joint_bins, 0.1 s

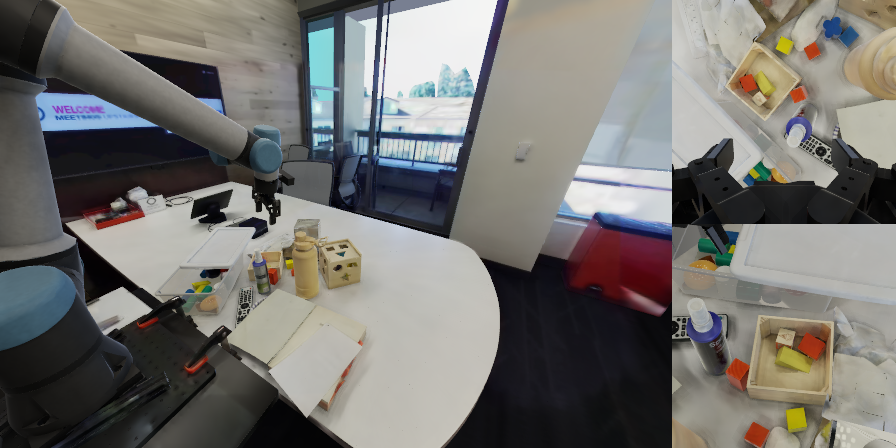R joints -195 -78 111 -121 -77 0, 542 56 314, 3 23 -97, -26 -94 -23, 85. Camera 12 -535 646, 78 45 -43, 49 -87 0

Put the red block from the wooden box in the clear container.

132 144 125 115 134 120 255
